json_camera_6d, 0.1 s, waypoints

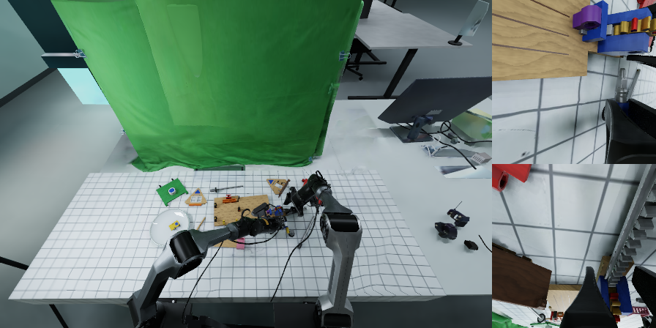R 200 211 957, -40 61 68, 11 77 -63, 45. L 153 272 892, 65 22 73, 71 -53 -47, 15. Camera 899, -1 -65 -76
{"right": {"position": [0.200, 0.211, 0.957], "rotation": [0.909, 0.175, 0.379, 0.114, 0.769, -0.629], "gripper": 0.045}, "left": {"position": [0.153, 0.272, 0.892], "rotation": [-0.283, -0.820, 0.497, 0.709, -0.528, -0.467], "gripper": 0.015}}

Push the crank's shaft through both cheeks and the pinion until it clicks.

{"right": {"position": [0.197, 0.222, 0.962], "rotation": [0.906, 0.181, 0.383, 0.121, 0.756, -0.643], "gripper": 0.045}, "left": {"position": [0.155, 0.260, 0.893], "rotation": [-0.296, -0.826, 0.481, 0.694, -0.531, -0.486], "gripper": 0.000}}
